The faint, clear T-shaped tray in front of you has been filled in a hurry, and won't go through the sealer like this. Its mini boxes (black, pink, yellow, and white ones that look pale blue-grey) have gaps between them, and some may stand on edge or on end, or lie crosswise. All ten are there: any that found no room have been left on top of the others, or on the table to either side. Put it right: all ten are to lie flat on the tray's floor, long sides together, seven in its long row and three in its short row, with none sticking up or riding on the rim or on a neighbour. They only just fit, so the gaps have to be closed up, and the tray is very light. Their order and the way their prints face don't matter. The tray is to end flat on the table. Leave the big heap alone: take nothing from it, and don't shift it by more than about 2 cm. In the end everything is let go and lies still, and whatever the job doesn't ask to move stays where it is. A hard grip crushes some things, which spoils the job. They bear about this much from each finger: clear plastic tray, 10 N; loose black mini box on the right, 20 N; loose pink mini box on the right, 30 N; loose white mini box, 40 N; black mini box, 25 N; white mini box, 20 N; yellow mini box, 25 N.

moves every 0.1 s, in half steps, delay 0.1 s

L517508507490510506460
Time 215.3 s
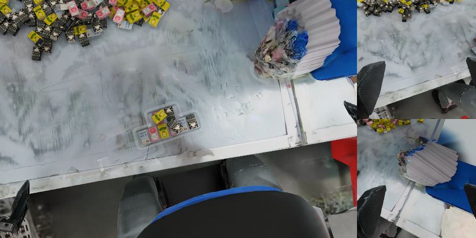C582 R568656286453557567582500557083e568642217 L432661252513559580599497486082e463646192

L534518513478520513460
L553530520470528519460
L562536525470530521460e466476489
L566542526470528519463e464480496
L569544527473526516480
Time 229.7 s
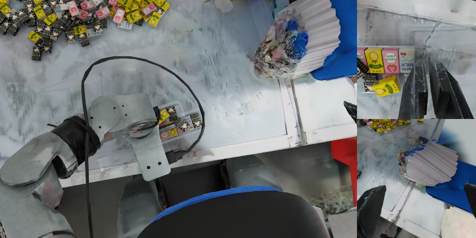C582 R568656286453557567582500557083e568642217 L483706271501600491406498466003e452635250

L502472501
L504466499
L519464505497482495526
L533462509496466493526
L548472515494454492515
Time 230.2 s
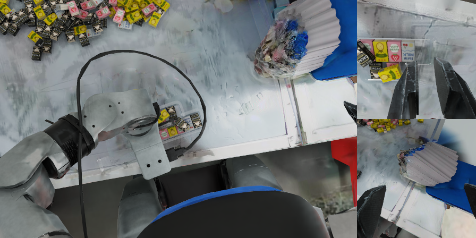C582 R568656286453557567582500557083e568642217 L483700272501600491408497461020e451634250

L556480515494452492500
L541490511493466494500
L530498510495470497500
L527502509495472497500
L530504510495472497500
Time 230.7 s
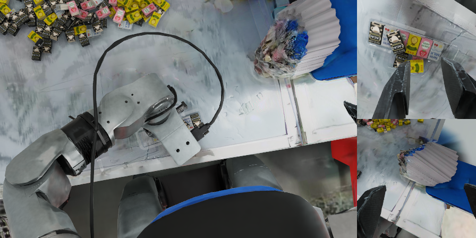C582 R568656286453557567582500557083e568642217 L492697275507599489421499438029e455636251

L523502508495476497500
L517504505496478499500
L516506502497480497500
L514506502497482497500
L512504503497484497500e507496506
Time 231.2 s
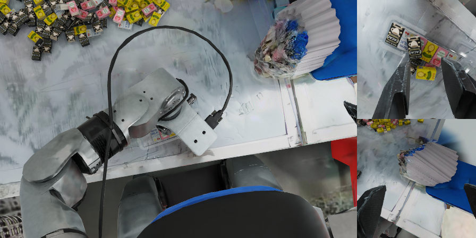C582 R568656286453557567582500557083e568642217 L497698277509599489432498427029e459638251

L514504504497484497500e508496508
L514504502497486497500
L513506499497486497500
L508502500499492498500
L505502497
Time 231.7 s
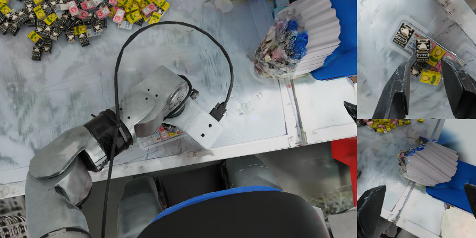C582 R568656286453557567582500557083e568642217 L499699278511599489440498420029e461638252

L505500497
L505500497
L505500497
L505500497
hold
hold
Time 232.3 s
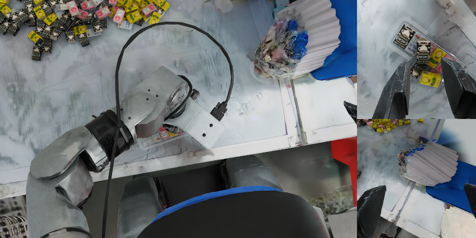C582 R568656286453557567582500557083e568642217 L500700278512599489441498420029e461639252

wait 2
L504506499
L507512498500498500500
L503512497
L496514499
L496514501
L496516501
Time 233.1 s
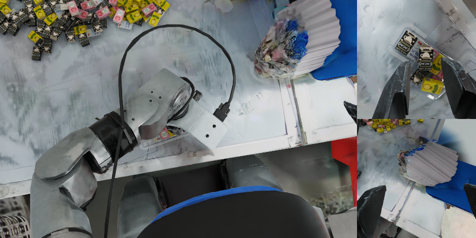C582 R568656286453557567582500557083e568642217 L501701277513598489442499419029e462639252

L496514499
L494514498
L496514499
L496512499
L496508499
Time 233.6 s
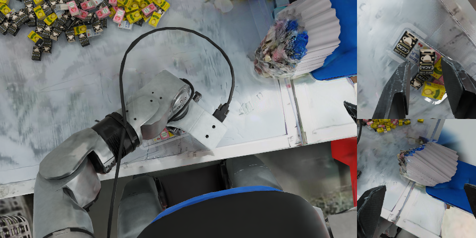C582 R568656286453557567582500557083e568642217 L501704277514598489442499418029e463640252

L494506500
L496504501
L496504499
L496502499
L496502499
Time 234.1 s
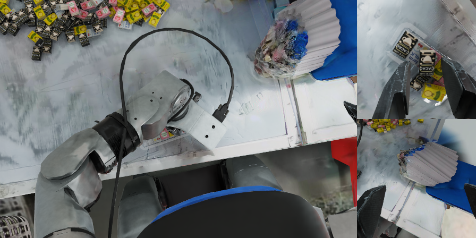C582 R568656286453557567582500557083e568642217 L501704277513598489442498418029e464640252

hold
hold
hold
L498500499499500502484
L500500500500500500484
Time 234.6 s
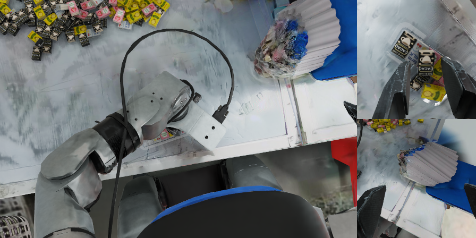C582 R568656286453557567582500557083e568642217 L501705277513599489442498419026e464640252

L498500501500500500491
hold
hold
hold
hold
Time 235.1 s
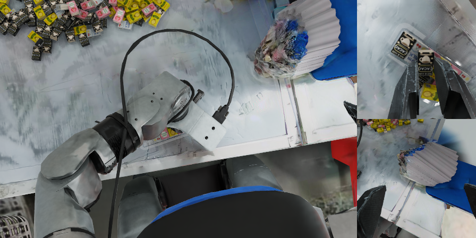C582 R568656286453557567582500557083e568642217 L501705277513599488441498419013e464640252

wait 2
L500496500
L502492501
L504484501
L502478501
L502470501
L504466501
L495468497500514500500
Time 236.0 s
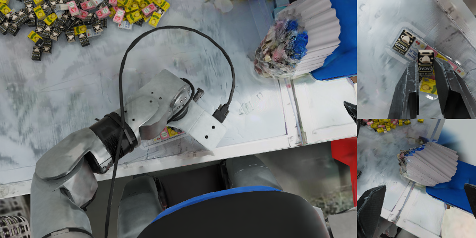C582 R568656286453557567582500557083e568642217 L501701277512599488441498419013e462639252

L485472494500528500500
L473480486499538498500
L471484478499540498500
L467490475497542497500
L467494477499542498500
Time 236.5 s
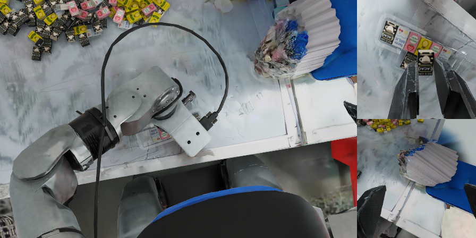C582 R568656286453557567582500557083e568642217 L494696276509599487426498433013e456636252

L467500477497540497500
L468504479499536498500
L479504486499528498500
L480508490500524500500
L481508493500524500500
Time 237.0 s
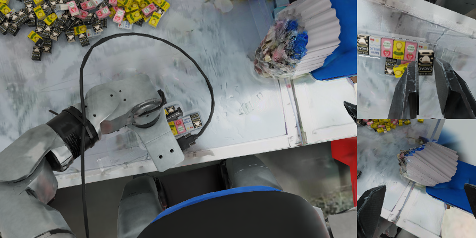C582 R568656286453557567582500557083e568642217 L487697271507598483411498455013e451632252

L481510495500522500500
L485508496500516500500
L488508499499508502500
L494510500
L495512503
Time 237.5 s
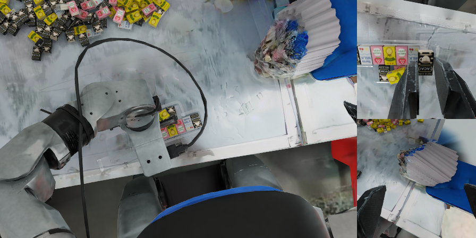C582 R568656286453557567582500557083e568642217 L485698270505598482406499466013e451632252

L499512502
L498510499
L498506499
L499504498
L501504496
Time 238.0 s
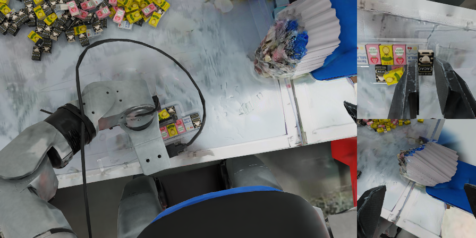C582 R568656286453557567582500557083e568642217 L484700271504598483406498466013e452632253

hold
L496502499500502500500
L492502500500504500500
L494506500
L493510502
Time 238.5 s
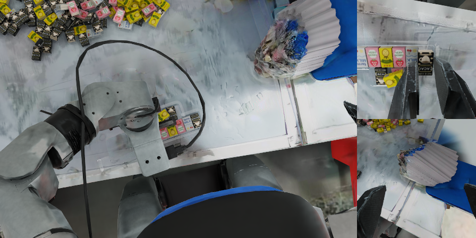C582 R568656286453557567582500557083e568642217 L484701270505598482405499468013e452632252

L495510503
L498510501
L498512501
L498514499
L498510499
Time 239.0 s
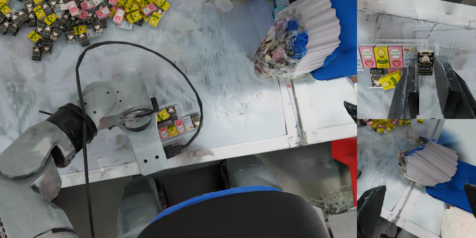C582 R568656286453557567582500557083e568642217 L483703271504598483405499468013e453633253

L499506498
hold
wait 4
L501502498
L500506500
L500510500
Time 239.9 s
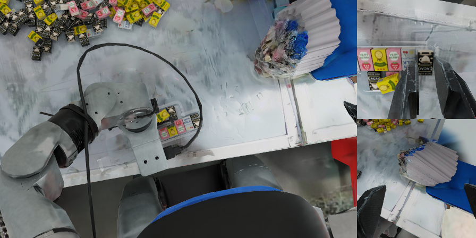C582 R568656286453557567582500557083e568642217 L483704271504598483405498468013e454633253

L498512499
L500508500
L502504501
hold
hold
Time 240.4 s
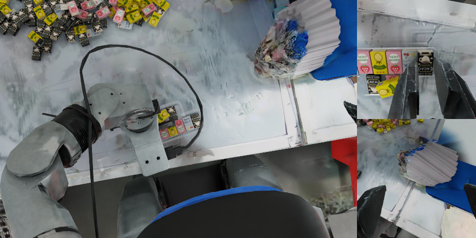C582 R568656286453557567582500557083e568642217 L484706271504598483405498468013e455634253

L499500502500500500507
L499500502500500500507
hold
hold
hold
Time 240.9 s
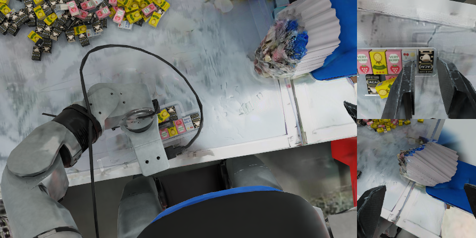C582 R568656286453557567582500557083e568642217 L484706271504598483405498468020e455634253

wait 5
L500494500
L501490498
L507478506499500502533
L512470516499498504532
L525472530497498505519
L532478534495498505500
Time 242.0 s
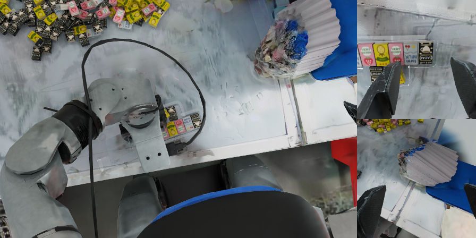C582 R568656286453557567582500557083e568642217 L484702273501599483405495469050e456633254

L525488530494496507500
L513498522494494507500
L511504520496496507500
L507506519496496507500
L506506516497496505500
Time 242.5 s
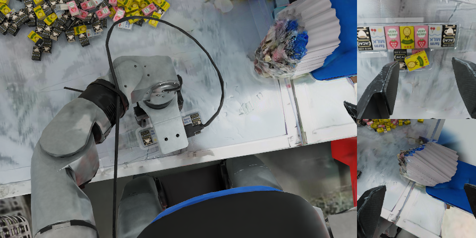C582 R568656286453557567582500557083e568642217 L490701279496598481405490469052e466631260

L501504511497496503500
L497506505
L498510501
L497512503
L497512503
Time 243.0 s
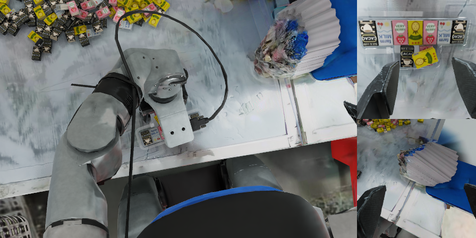C582 R568656286453557567582500557083e568642217 L492702281496598480406489467052e473631261

L491512504
L489508503
L487504503
L489502501
L491502502
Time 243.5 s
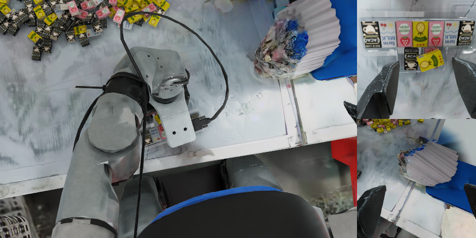C582 R568656286453557567582500557083e568642217 L492704281496598480406489467052e479631261

L493502502
L493500502
L496500501
hold
hold
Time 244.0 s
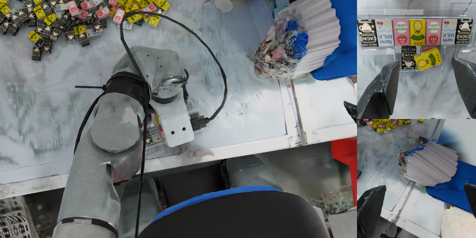C582 R568656286453557567582500557083e568642217 L491704282495598480406489468052e480631261

hold
L500504500
L502508499
L501512496502500501500
L499510496
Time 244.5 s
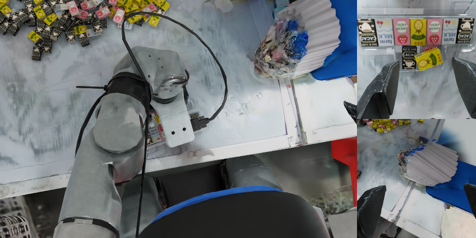C582 R568656286453557567582500557083e568642217 L492704282495598481406489468052e480631261

L497508497
L501504498
L501504498
L499504496
L499504498
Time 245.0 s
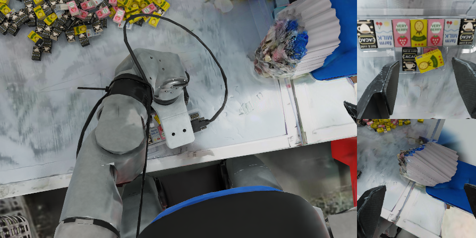C582 R568656286453557567582500557083e568642217 L491705281495598481406489468052e481632260

hold
hold
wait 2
L500502500504500501500
L502504501510500503500
L502504499513500506500
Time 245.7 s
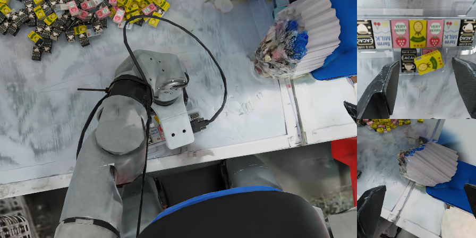C582 R568656286453557567582500557083e568642217 L491706281493598482406488467052e480632260

L515500498516502502500
L522496502513502499500
L506496502508500500500
L498496499
L494496498
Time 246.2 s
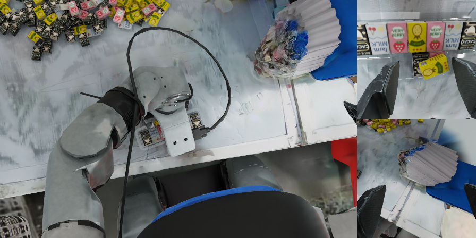C582 R568656286453557567582500557083e568642217 L490707281490599490407487467052e470634259

L492496498
L496498499
L499498498
L496498499
L497496497
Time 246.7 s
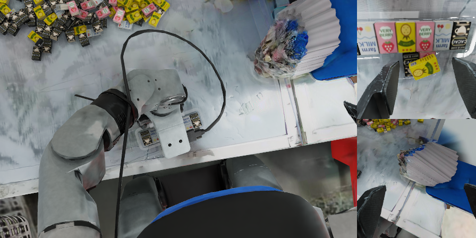C582 R568656286453557567582500557083e568642217 L488707280489599490407487467052e467634258

L496496499
hold
L502496501
hold
L502498501
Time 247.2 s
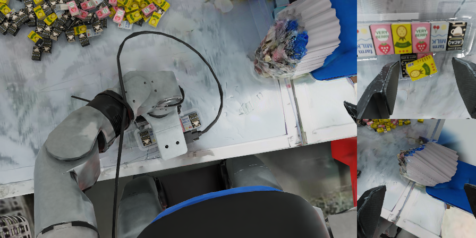C582 R568656286453557567582500557083e568642217 L487707279490599490407487467052e466634258

L504498501
L503496503
L503496503
hold
hold
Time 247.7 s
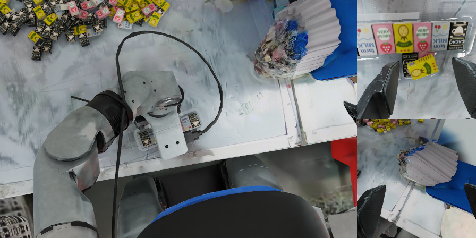C582 R568656286453557567582500557083e568642217 L487707279490599490407488466052e465634258

hold
hold
L500496500497490497500
L502492501493480494500
L504490501494472490487
L504490501495468486487
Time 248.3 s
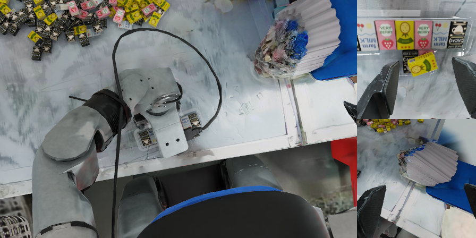C582 R568656286453557567582500557083e568642217 L487706280493599488408489461049e465634258

L504494499496468484493
L511496499496468482500
L510498501496468482500
L510498503496468482500
L510498503499480489500
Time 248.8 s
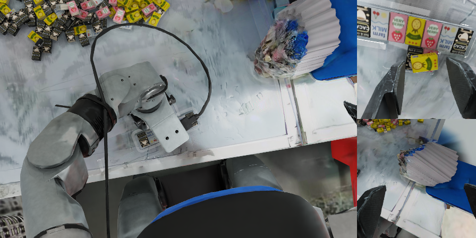C582 R568656286453557567582500557083e568642217 L487705280505599485419495441040e461635256

L508498500500490494500
L506498500
L504500499
L506500500
L504500499
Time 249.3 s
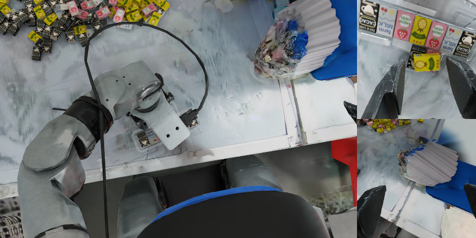C582 R568656286453557567582500557083e568642217 L488705280509599486422498437040e460635255

L504500499
L504500499
hold
hold
L499500498500500500484
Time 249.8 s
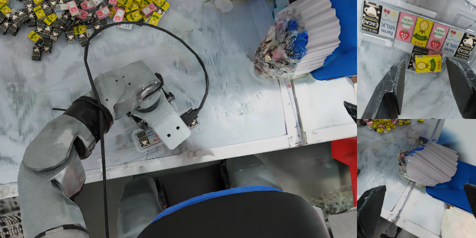C582 R568656286453557567582500557083e568642217 L488705280510598486423498436040e460635255

L497500497500500500484
L497500497500500500491
hold
L498496499
L498492499
